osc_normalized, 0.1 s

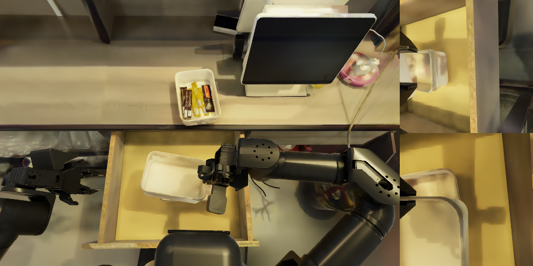R 302 -44 34, -4 24 -97, 17 96 23, 4. L 285 315 94, 9 -45 -89, 99 -1 11, 39. Camera 151 2 867, 37 -3 -93, -1 -100 2

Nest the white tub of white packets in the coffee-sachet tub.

[0.028, -0.044, 0.002, -0.051, -0.092, 0.042, 1.00, 0.000, 0.000, 0.000, 0.000, 0.000, 0.000, 0.24]
